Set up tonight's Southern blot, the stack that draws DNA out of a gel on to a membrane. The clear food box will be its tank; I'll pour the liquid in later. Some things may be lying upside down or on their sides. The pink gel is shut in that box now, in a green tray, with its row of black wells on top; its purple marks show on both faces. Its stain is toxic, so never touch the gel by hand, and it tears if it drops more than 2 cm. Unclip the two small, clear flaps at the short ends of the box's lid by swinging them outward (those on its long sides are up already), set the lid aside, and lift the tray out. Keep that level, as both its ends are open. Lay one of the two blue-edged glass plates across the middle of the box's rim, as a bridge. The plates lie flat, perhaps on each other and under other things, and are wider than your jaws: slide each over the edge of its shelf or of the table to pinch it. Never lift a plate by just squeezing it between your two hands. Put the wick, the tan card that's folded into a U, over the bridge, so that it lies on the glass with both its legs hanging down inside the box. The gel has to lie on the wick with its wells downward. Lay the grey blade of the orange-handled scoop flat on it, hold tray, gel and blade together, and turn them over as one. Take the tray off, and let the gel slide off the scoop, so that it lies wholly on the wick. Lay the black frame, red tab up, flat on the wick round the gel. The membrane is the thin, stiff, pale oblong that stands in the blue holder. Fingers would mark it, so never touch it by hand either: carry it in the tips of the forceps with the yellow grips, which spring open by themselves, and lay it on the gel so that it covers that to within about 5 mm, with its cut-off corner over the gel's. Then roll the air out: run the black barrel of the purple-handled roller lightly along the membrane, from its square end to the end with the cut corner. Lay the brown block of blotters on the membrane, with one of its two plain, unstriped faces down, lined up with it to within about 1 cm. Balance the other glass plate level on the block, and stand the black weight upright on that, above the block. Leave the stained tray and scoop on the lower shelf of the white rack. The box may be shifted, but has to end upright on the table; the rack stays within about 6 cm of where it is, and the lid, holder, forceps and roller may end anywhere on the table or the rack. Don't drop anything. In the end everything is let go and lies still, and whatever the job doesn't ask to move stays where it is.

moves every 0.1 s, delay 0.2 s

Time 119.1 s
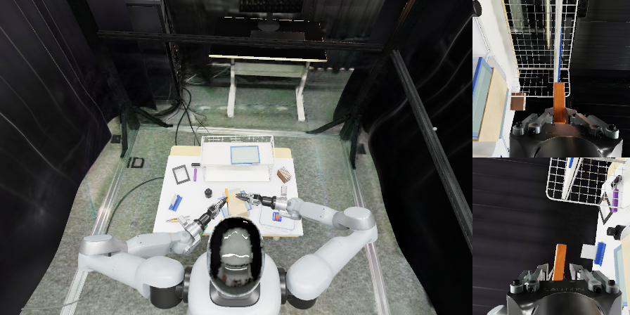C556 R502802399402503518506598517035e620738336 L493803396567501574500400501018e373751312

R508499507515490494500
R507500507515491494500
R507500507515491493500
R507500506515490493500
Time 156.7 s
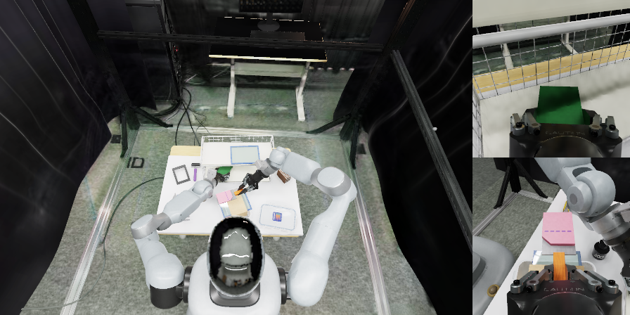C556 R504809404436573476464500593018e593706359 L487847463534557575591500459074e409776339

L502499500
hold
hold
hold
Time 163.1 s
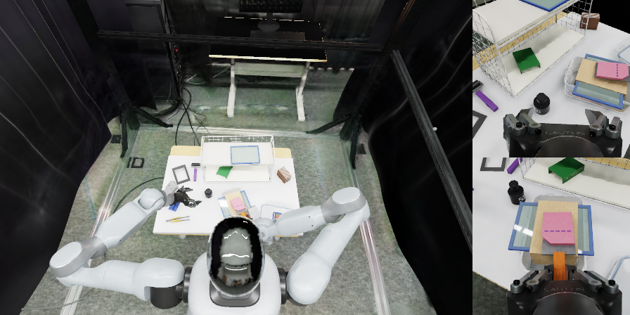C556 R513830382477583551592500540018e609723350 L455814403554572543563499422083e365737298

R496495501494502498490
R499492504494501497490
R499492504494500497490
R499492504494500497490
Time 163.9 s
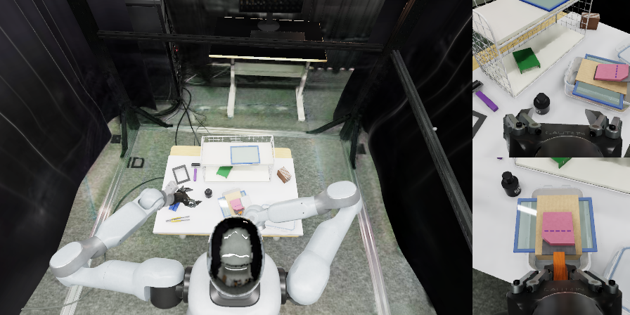C556 R510827382486592537594501534018e603719354 L455814403554572543563499422083e365737298

hold
hold
hold
hold
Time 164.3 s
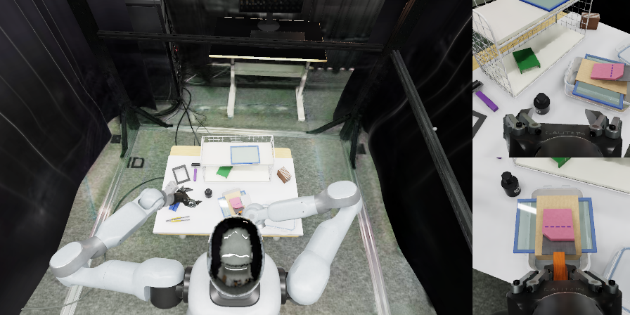C556 R510827382486592536594501534018e603719354 L455814403554572543563499422083e365737298

hold
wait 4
R502500495
R504500490
R506500487
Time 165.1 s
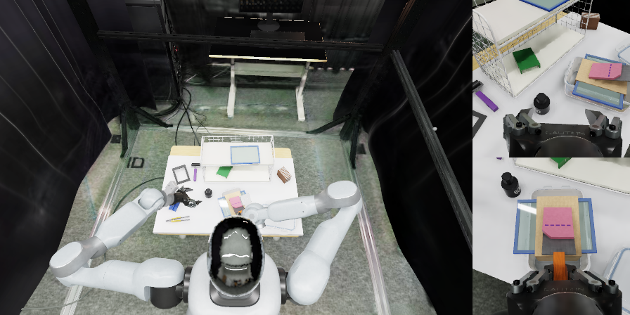C556 R510826382486592536594501533018e603719354 L455814403554572543563499422083e365737298

R506501486
R506501486
R506502486
R506502485
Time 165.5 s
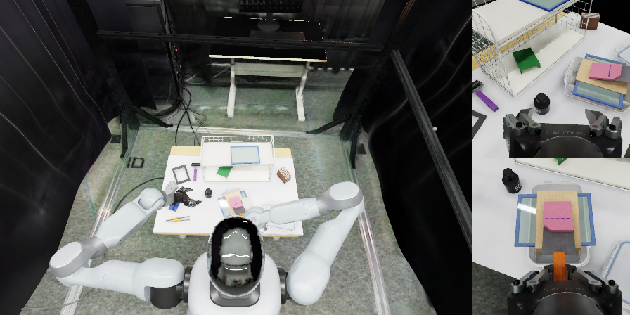C556 R512826378486592537594501533018e605719353 L455814403554572543563499422083e365737298

R506502485
R506502485
R507502485
R506502485
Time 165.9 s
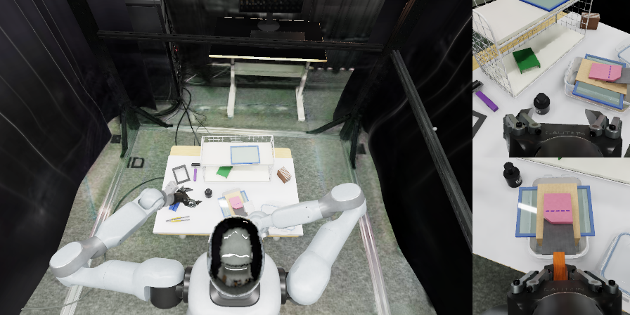C556 R513826374486592537594501533018e607719352 L455814403554572543563499422083e365737298

R505502487
R504502490
R503502493
R503502494
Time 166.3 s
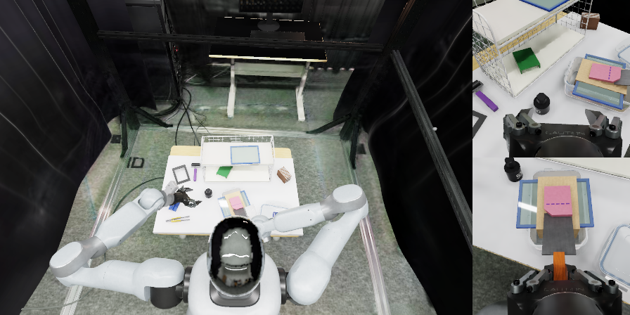C556 R515826369486592537594501533018e608719351 L455814403554572543563499422083e365737298

R503502493
R504502492
R504501492
R503501493
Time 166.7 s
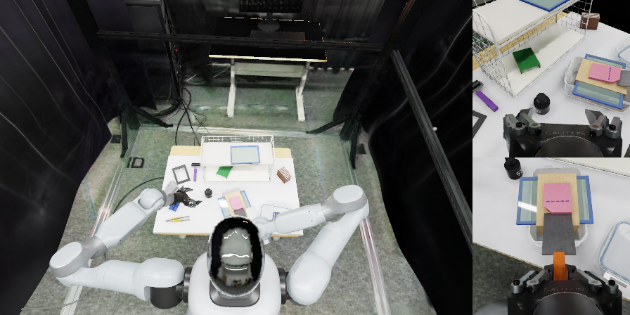C556 R515826368486592537594501533018e609720350 L455814403554572543563499422083e365737298

R502502495
R502502497
R502502498
R501501498
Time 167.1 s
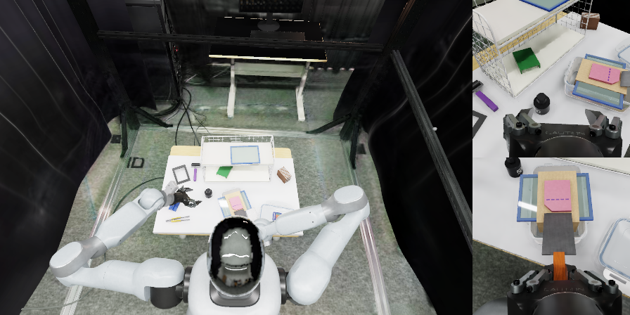C556 R516826366486592537594501533018e609720350 L455814403554572543563499422083e365737298

R501501498
R501501498
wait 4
R504494499505497502490 L490500512502494499519
R509487498509494504490 L479500523503488499519
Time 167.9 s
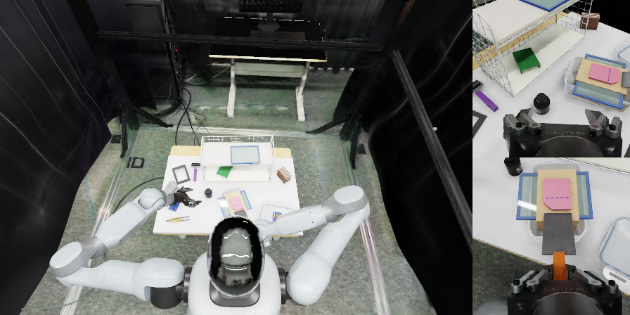C556 R516826366486592536594501534018e610720349 L455814403554572543563499422083e365737298

R510486493508494504490 L476501523503488500514
R508489497509497504490 L478499524503488500500
R505491500511499506490 L477500526503487499500
R506495499510499506490 L479500525503488499500
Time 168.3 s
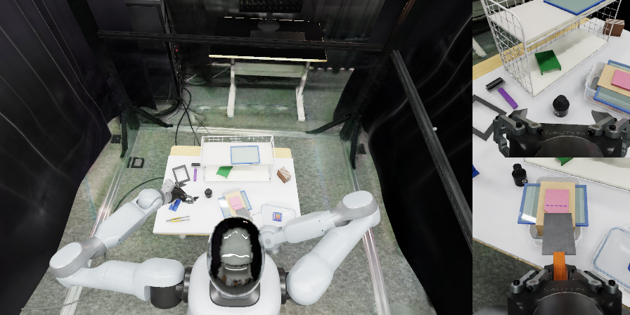C556 R519822365481587545592500539018e616719344 L449814411549570552572501431100e365737298

R507497497509499505490 L478501525503487500500
R506496499510500506490 L478499526504487499500
R506496499510500505490 L480500524503488499500
R508497499510500505490 L478500525503487499500
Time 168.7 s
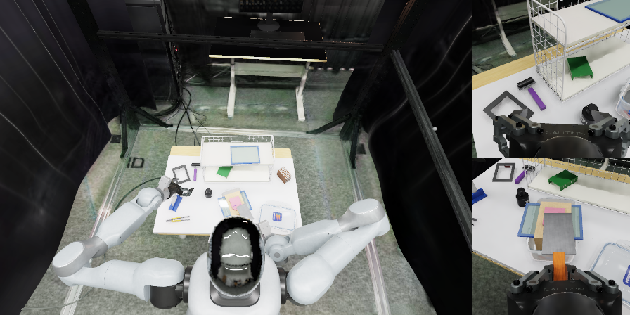C556 R521818367473576559591500541018e622721337 L439814422538567563584503446101e366739299

R507496500510499506490 L478500526504487499500
R508498500509500505490 L479501524503488499500
R508496502511500505490 L479503525503487499500
R509495503513500506490 L478505528504485499500
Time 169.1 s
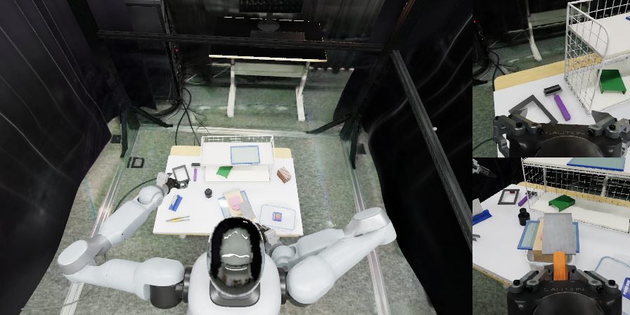C556 R523815368466561572591501542018e627725329 L429813434525563574594504465101e368744302

R509500501509500504490 L485506520503488499500
R509500502509500505490 L488512518503487499500
R508494506514500507490 L486517522504483499500
R511500511512500505490 L493528520504482499500
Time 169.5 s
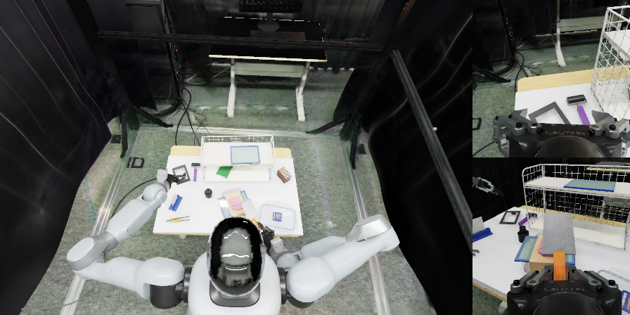C556 R525811369461545580590501543018e629729325 L421815444510559580599505484101e371751307

R509504515508499503490e505508490 L496531518505482499500
R504501513505499501490e505504489 L500522510502489499500
R503504517502499500490 L503525506501490499500
R500505523501497500490 L500529509504486500500
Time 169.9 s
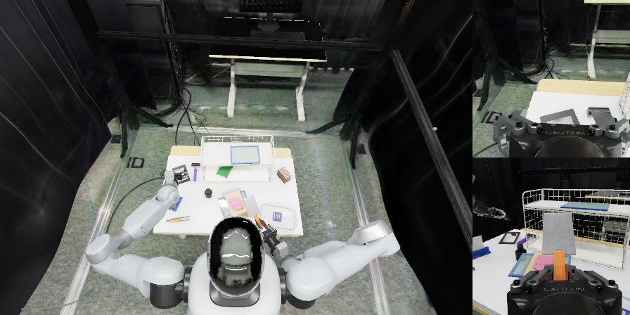C556 R528810373458530586590500544018e630732322 L418825452491553584600503509101e380763314

R501503525502498500490 L509531506503489499500
R499505528500498498490e500497500 L504531504501489499500
R497509533497497496490e500495501 L500529508503487500500
R499506535498498497490 L506530507503488499500e537530512
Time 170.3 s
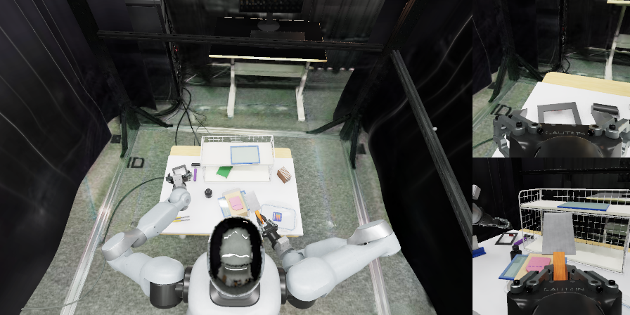C556 R529813380455530584588500547018e630731322 L419835455477550583597501526101e389774319

R497506535497498497490 L503520502500493500500e522519504
R496509536495497495490 L498507500
R496507539495496495490 L496498501
R498502527498498497490e496495507
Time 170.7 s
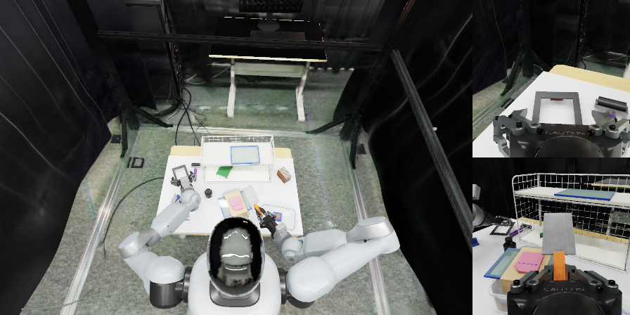C556 R529818390455537581587499549018e630729324 L421844456467548581593500538101e400782322

R498503527498498497490
R496510530495497496490
R497508540495497495490
R498503527498499497490
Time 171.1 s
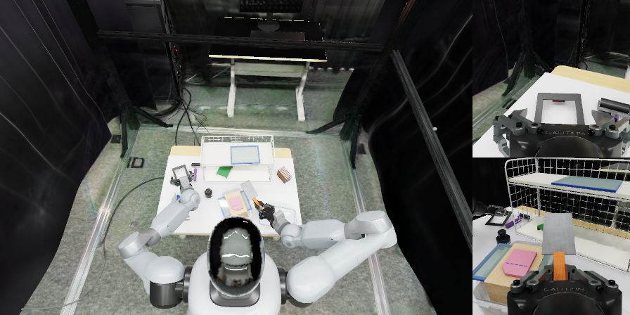C556 R528823402453547575584499553018e627726328 L420844457466548581592500538101e400782322

R498503528498499497490
R497510530494498496490
R496507541495497496490
R498502529498498497490
